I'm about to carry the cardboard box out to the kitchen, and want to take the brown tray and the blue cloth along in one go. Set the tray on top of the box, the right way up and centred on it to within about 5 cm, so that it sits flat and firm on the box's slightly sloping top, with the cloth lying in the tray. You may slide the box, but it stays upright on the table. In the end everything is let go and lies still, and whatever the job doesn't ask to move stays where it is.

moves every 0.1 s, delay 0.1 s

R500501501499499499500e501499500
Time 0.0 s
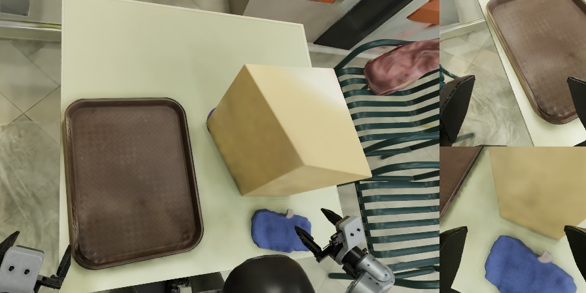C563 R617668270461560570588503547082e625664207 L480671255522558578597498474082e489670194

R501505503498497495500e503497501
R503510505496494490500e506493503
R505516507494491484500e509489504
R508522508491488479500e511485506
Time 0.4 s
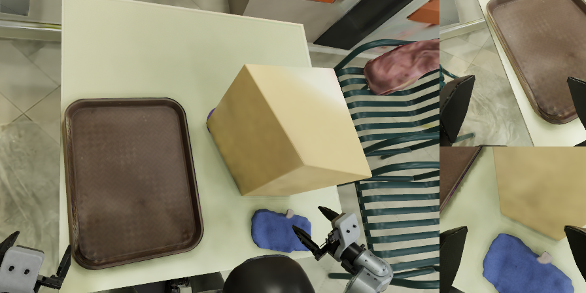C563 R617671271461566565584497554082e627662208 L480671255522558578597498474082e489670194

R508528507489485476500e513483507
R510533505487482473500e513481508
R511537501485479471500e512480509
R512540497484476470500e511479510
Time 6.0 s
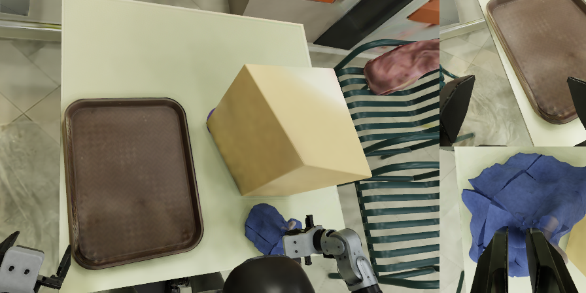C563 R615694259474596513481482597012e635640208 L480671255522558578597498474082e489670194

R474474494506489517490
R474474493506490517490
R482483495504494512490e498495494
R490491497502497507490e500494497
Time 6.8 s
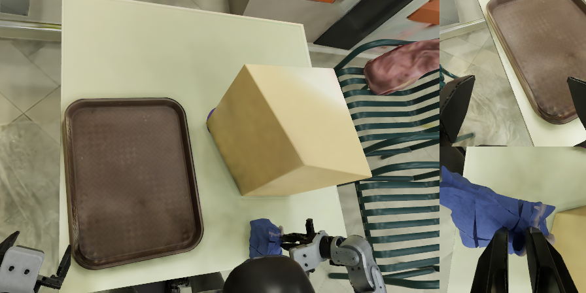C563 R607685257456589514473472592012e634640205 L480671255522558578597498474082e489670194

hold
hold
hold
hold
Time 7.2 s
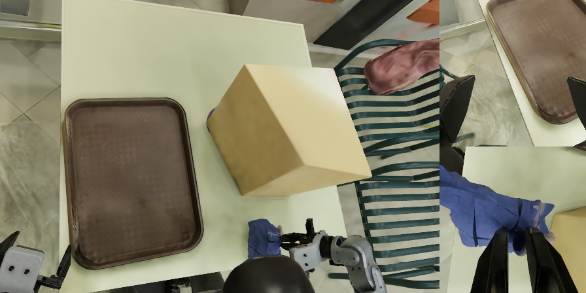C563 R606685257455588514473472592012e634640205 L480671255522558578597498474082e489670194

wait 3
R499500501500500501490e500501500
R495500503501500503490e500503501
R490500506502500505490e501505504
R484500510503500507490e501508506
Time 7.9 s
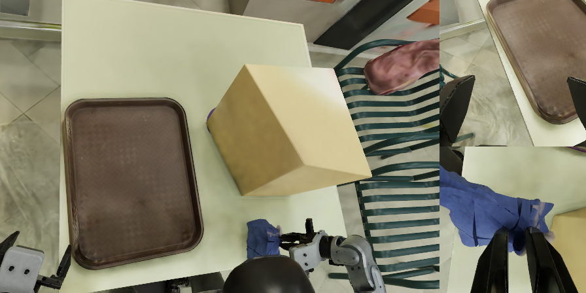C563 R605685258452587515475470592011e634641206 L480671255522558578597498474082e489670194

R478499513503500509490e502511510
R472498515503499511490e502513513
R467497515503499513490e502513515
R464497516503498514490e501514518
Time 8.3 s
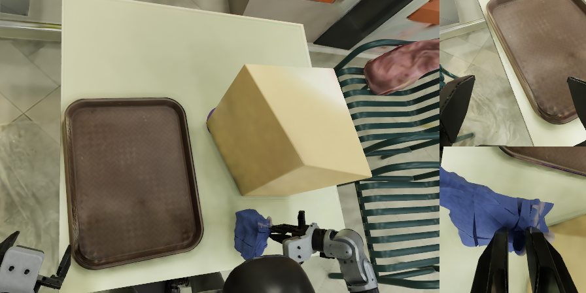C563 R596684264441579519479462590011e634645210 L480671255522558578597498474082e489670194

R461495516502498515490e501514521
R458494515502497514490e500513524
R456493512501496514490e500512526
R455492511501495513490e499510529
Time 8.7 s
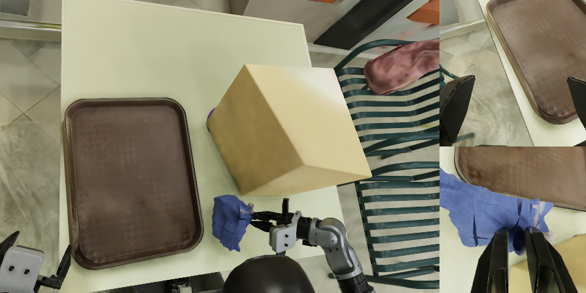C563 R582681271427565521484454588011e634650218 L480671255522558578597498474082e489670194

R455492508500494511490e497508531
R456492505499494509490e496505532
R457493502498494507490e495503533
R460495500498494505490e494499533
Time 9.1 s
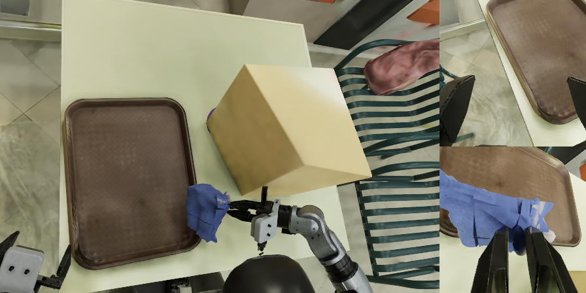C563 R566677275418554517485451586011e632653230 L480671255522558578597498474082e489670194

R463496498499493503490e493496533
R467499496499494500490e492493531
R470501496500494498490e491491530
R475503496501495496490e491488528
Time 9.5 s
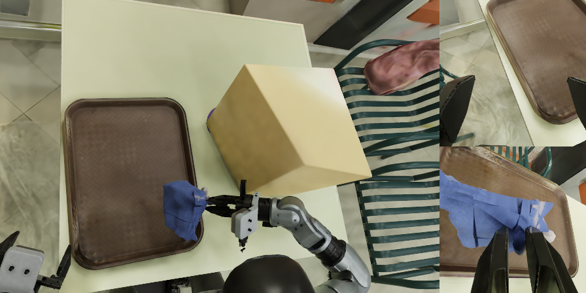C563 R553675275415552511480450584011e629651241 L480671255522558578597498474082e489670194

R480505496501496494490e491486525
R485507496502498493490e491484523
R488508498503498492490e491483520
R492508500504499491490e491483518
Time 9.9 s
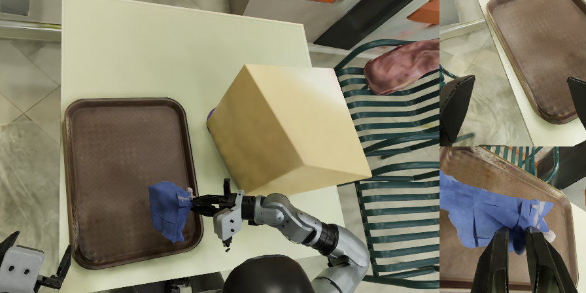C563 R546676274419558509473449582011e626646250 L480671255522558578597498474082e489670194

R495507502505499491490e492484515
R498507502505500492490e493484512
R500505503506500493490e494485510
R501504504505500494490e495486508
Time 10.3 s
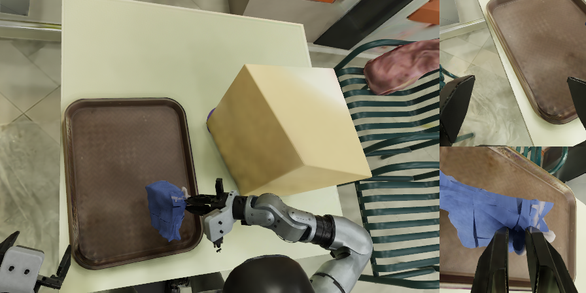C563 R545678275425565512468448579011e623641256 L480671255522558578597498474082e489670194

R502503505505501494490e496489506
R502501505505501496490e497491504
R501499504504500497490e498494502
R499497502503499499490e499496501
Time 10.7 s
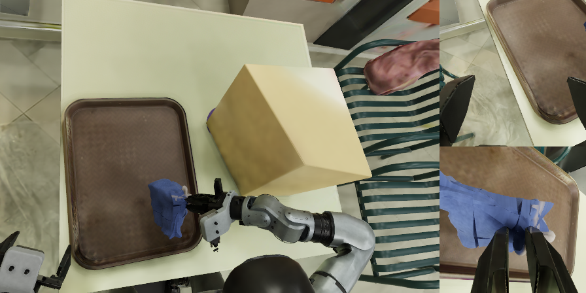C563 R546680276429569515466447578011e622638257 L480671255522558578597498474082e489670194

R499496502503499500490
R499495502503499500490
R498495502503499501490
R498496502
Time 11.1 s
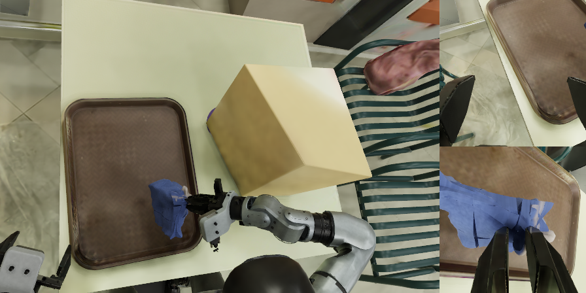C563 R546680276429569515465447577011e622638257 L480671255522558578597498474082e489670194

R499497502
R500498501
hold
hold
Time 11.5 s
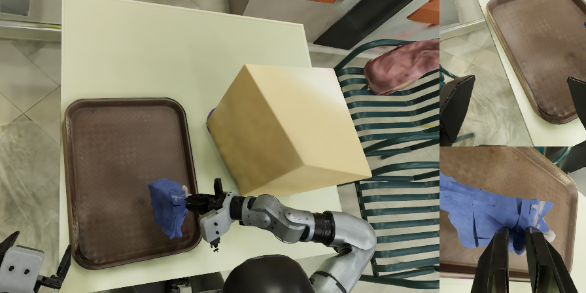C563 R545680276429568515465446577011e621637258 L480671255522558578597498474082e489670194

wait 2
R494500499501498499490 L500503501500499499494
R488501497502495498490 L501505502500498498494
R486503497503494496490 L502507503500498497500
R487506497502495495490 L502507503500497497500
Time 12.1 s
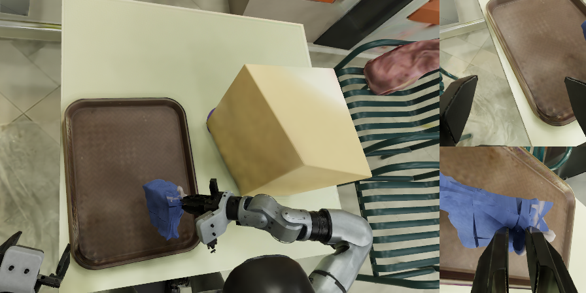C563 R541679275428568513461445573011e619638260 L481672255522557579597496476077e490670194

R487506497502495496490 L502508503500497497500e503499495
R490505498502496496490 L501507503500498498500e502497493
R490505498502495496490 L504506503500500496494
R488505497502495496490 L502505504500498497494
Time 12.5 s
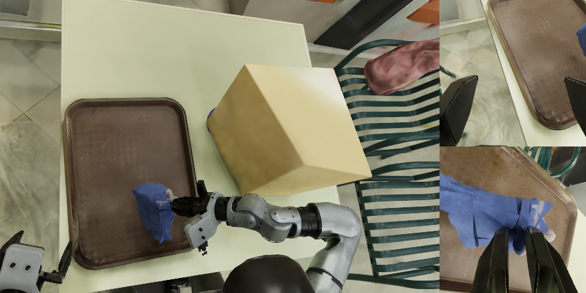C563 R537680273430571510454444569011e613639264 L481675256521557580598493479074e491671193

R486505497502494496490 L502507503500497496500
R486505498502494496490 L502508503500497496500
R487505498503494496490 L503508503500498497500
R489504498502496497490 L502506502499498498500e502500497
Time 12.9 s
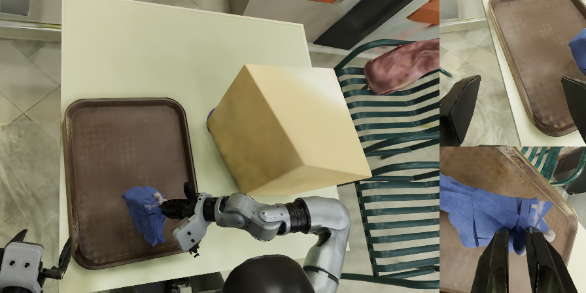C563 R531681271432573506446444563011e607639267 L481677258521555581598489483072e492672193

R489504498503495496490 L502507502499498498494e502499496
R487504499503495496490 L504507503500499496494
R486504499503494495490 L503508504500498496500
R486504499503494495490 L502508504500497496500
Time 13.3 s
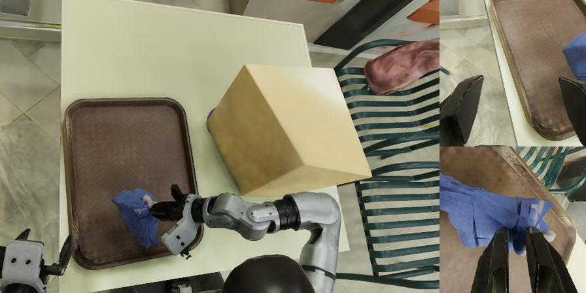C563 R526681270434575503440445558011e601639270 L481680259519555581598486487067e494673193

R486504499503494496490 L502508503500497496500
R486505500504493495490 L502510504500497496494
R486505502505492493490 L502511504500496495494e505502498
R485505504506492492490 L503512505500496495500e506502498
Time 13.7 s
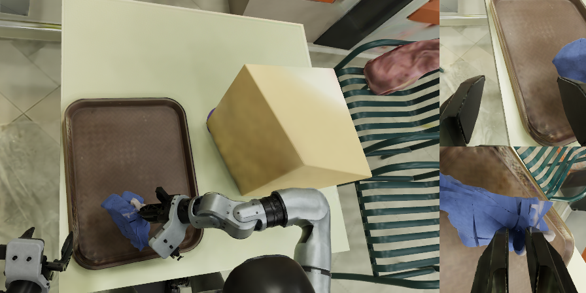C563 R521682269438579500431446549011e594638271 L481683260518554582598481492062e496675194

R489505504505494493490 L504509504500498495500
R492506507505495492490 L504510505500497495494
R494506511507494490490 L503512506500496495494
R494505511507494490490 L504512506500496495500
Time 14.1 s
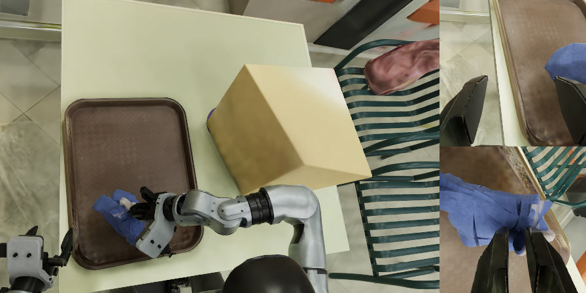C563 R517684270446584500423450539011e587635271 L483687261518553583597474496057e498677194

R499505515507495489490 L503513506500495495493
R502506517508496488490 L502513506500495495494
R503506517508497489490 L502513506500495495500e507503499
R504507517508497489490 L502512506500496495494e506502498
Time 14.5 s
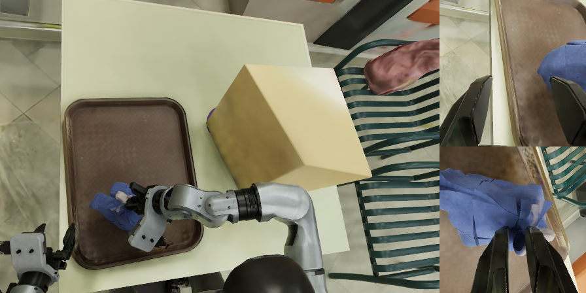C563 R516686274457590505414457530011e581633271 L483692263514553584595469503051e501679196

R504507518508497489490 L505511506501497494494
R504507519508497488490 L505512506501496494500
R504505514506499492490 L504507505501498496500
R504506514506499493490 L503507505501497497493
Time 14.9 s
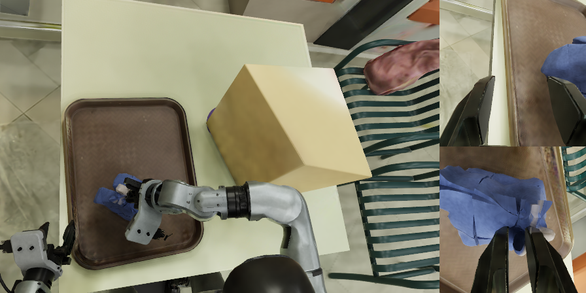C563 R517688279467594511409465523011e577631270 L484696265515551585592461507046e504681196

R505508515507499492490 L502508505500497496493
R505509518508499490490 L503510506500496496500
R505507516507499491490 L502509504500497497500
R505508516507499492490 L503508504501498497494
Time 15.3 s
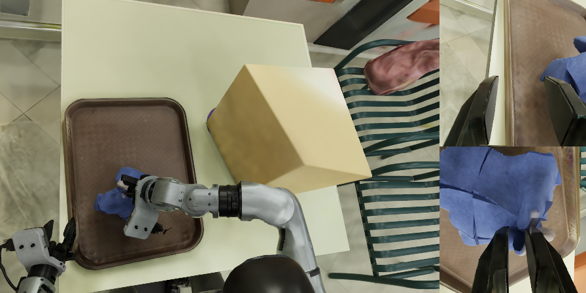C563 R518691282475596516405473518011e573632269 L485699266513550585589457512040e506682197

R505510516507500492490 L502507505501498497494
R505511516508500492490 L503508505501497496500
R506512517508500492490 L503508505500497496500
R506510516507500493490 L503507504500498497500
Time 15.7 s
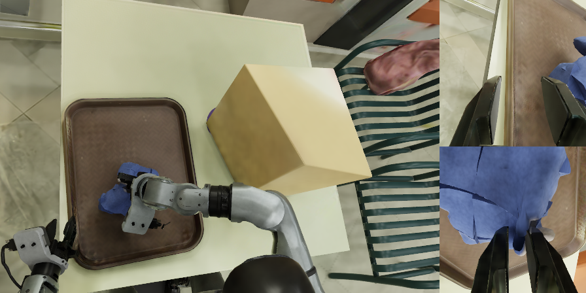C563 R518695286482596523403479514011e569634268 L485703267512550586587453516035e508683198

R506512514506500494490 L502503503
R506514513505500495490 L502501502
R506515512505499495490 L502499502
R505515513505499495490 L502498502
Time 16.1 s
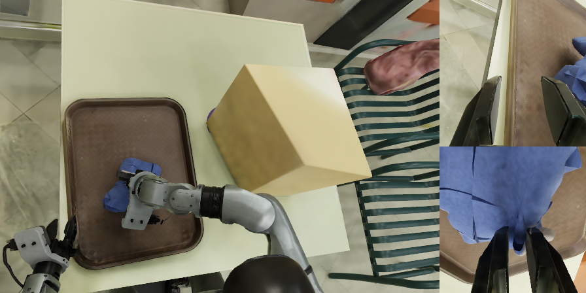C563 R519699289487595527402483511011e567636266 L485704267512550586586451517035e509683199

R505515513506499495490 L502498502
R506515513506499495490 L502498502
R506513512505500496490 L502499502
R505510510504500497490 L502499501
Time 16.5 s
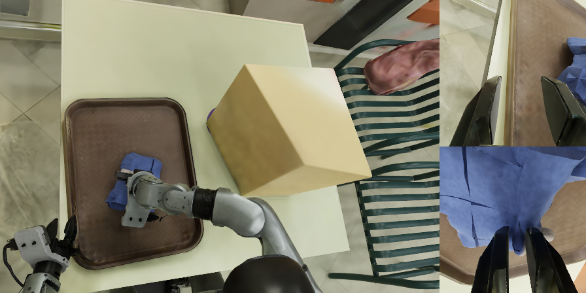C563 R519704291490595531401487508011e564640265 L485704268512550586586451516035e509683199

R504508508503501498490
R504505506502501498532
R504502505502501499532
R504501504502500499523
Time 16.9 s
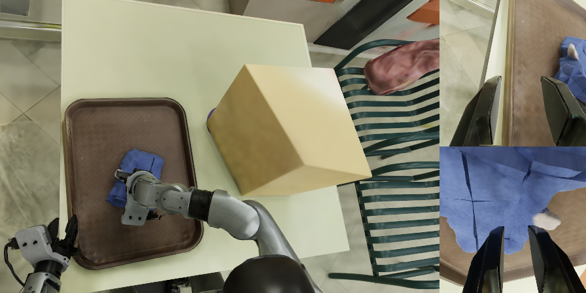C563 R519706292490594532401487508037e564642264 L486703268512549586586451516035e509683199

R504501503
R504501504
R504501505
R503500504
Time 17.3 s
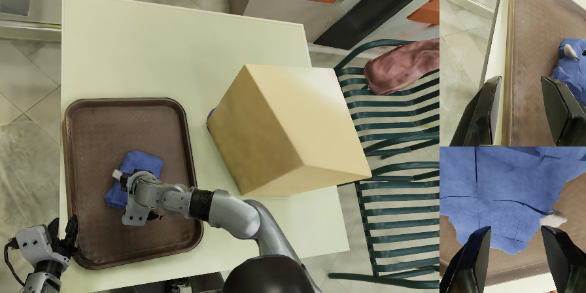C563 R520706293491594533401487508041e564641264 L486703268512549586586452516035e509683199

R502495503
R500490501
R500487500
R498487498
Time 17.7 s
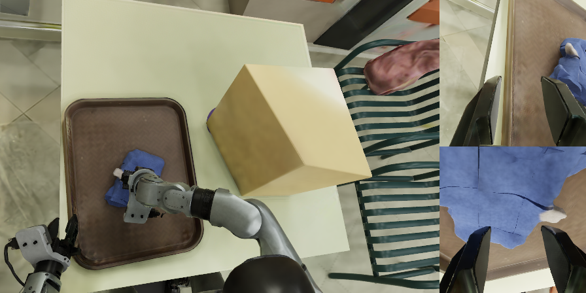C563 R520704294491593535401488507041e564640265 L486703268512549586586452516035e509683199

R498489498
R498490498
R499492498
R499492499
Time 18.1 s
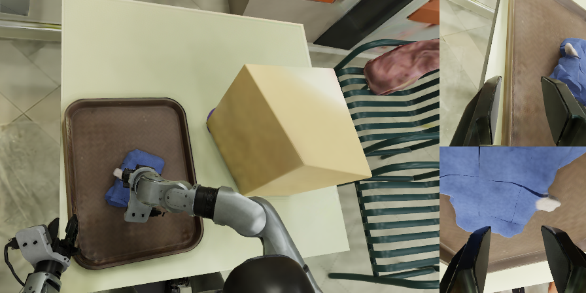C563 R520701294491593535401488507041e565638265 L486703268512549586586452516035e509683199

R500492500500500502500
R500492501
R500493500500499502500
R498493499
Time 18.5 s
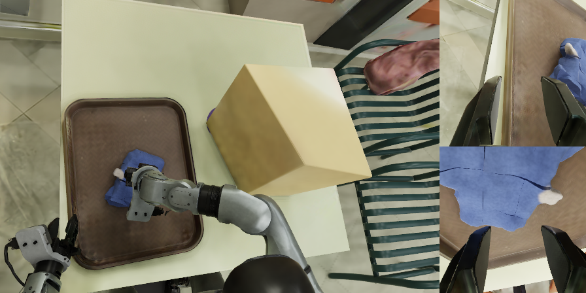C563 R521699294491593535401488507041e567636266 L486703268512549586586452516035e509683199

R499493500500498502500
R498493500
R499493500
R497493499500499502500
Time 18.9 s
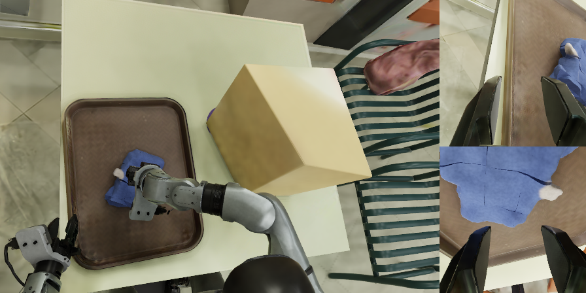C563 R522698295490593535401487506041e568635267 L486703268512549586586452516035e509683199

R498493500500499502500
R498494500500499503500
R498493500
R498493500500498502500
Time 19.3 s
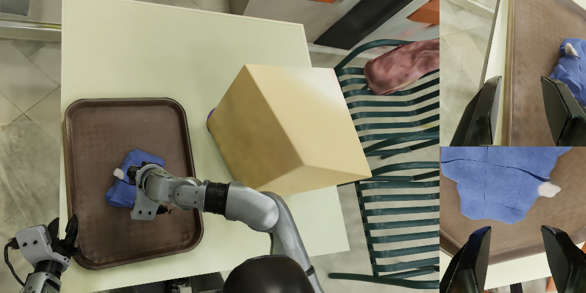C563 R522696295488593535401485505041e569634267 L486703268512549586586452516035e509683199

R498493500
R498493500500498502500
R498494500
R497495499
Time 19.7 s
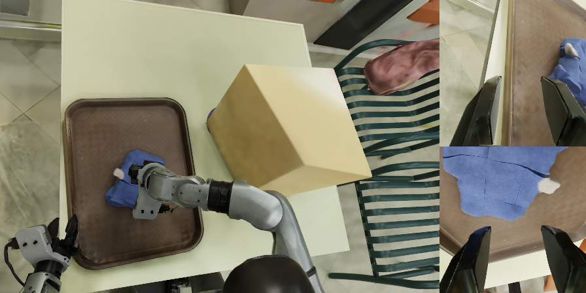C563 R523695295487593535401484504041e570633268 L486703268512549586586452516035e509683199

R497496499
R497496499
R497496499
R497496500
R498497500
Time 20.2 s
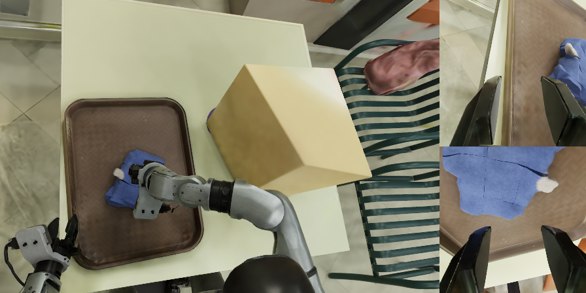C563 R522695295486593535401484504041e570632268 L486703268512549586586452516035e509683199

R499499500
hold
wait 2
R502500503501500501500e502499501
R508502510504500502500e508498503
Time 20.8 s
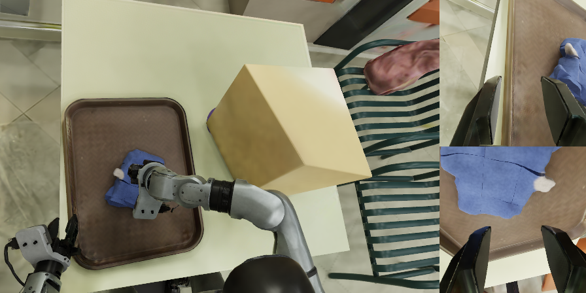C563 R522694296485593535402482503041e572632268 L486703268512549586586452516035e509683199

R519505518508499502500e515497505
R529509523511497503500e523496506
R539512524511495503500e529496507
R546516518510494504500e534496505
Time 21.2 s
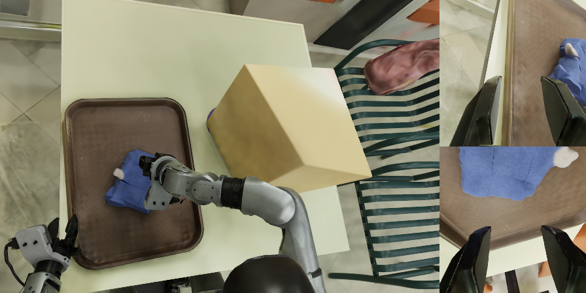C563 R531695304479587544403476500041e579630270 L486703268512549586586452516035e509683199

R550518510508493504500e537496503
R551519499506492505500e537496500
R549518488503492506500e536496498
R544516480500493507500e534497495
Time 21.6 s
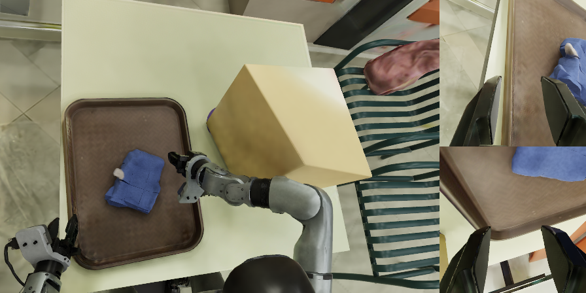C563 R549699308469581550405468491041e591628271 L486703268512549586586452516035e509683199

R536514475498494507500e529498494
R526511475497495506500e522499495
R516509480497496504500e513500496
R508507487497497501500e506501498
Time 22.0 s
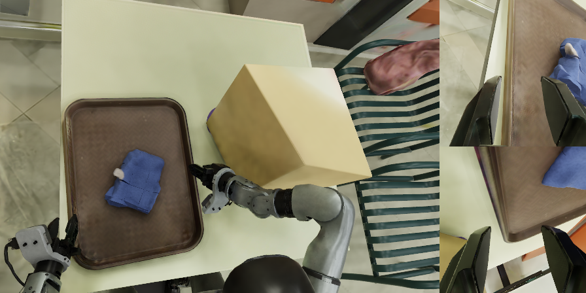C563 R559701302459578547409460487041e600627269 L486703268512549586586452516035e509683199

R504506492
R503506494
R503506495
R503505495
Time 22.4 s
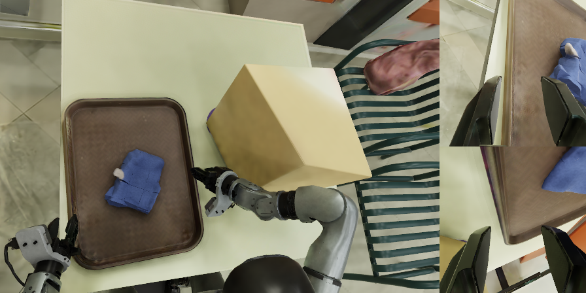C563 R559701301458578546410459487041e601627269 L486703268512549586586452516035e509683199

R503505496
R502504496
R501503497
R501502498
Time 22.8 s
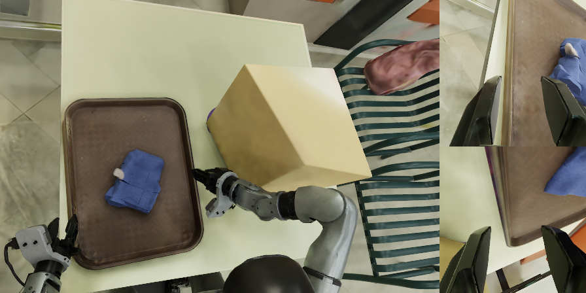C563 R560702300459579546409460487041e601627269 L486703268512549586586452516035e509683199

hold
hold
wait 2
R500506501499499501495 L499505501
R500512501498498501495 L499510501
